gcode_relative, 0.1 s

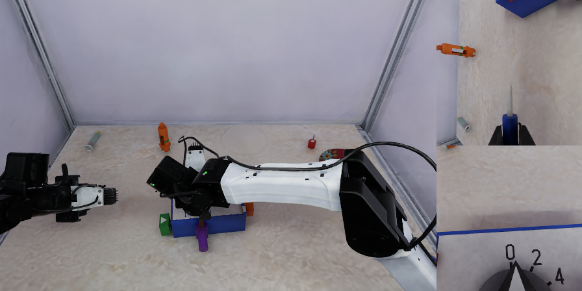R 319 61 120, 76 5 -64, 7 -100 1, 20. L 295 309 121, 66 -41 -63, -71 -6 -70, 12. Camera -169 10 665, 77 0 -64, 0 -100 0

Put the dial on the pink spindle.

T1 G91 G1 X0.1 Y-0.4 Z-3.8 A0.0 B0.0 C0.0 S12.9
T2 G91 G1 X0.0 Y0.0 Z0.0 A0.0 B0.0 C0.0 S6.2
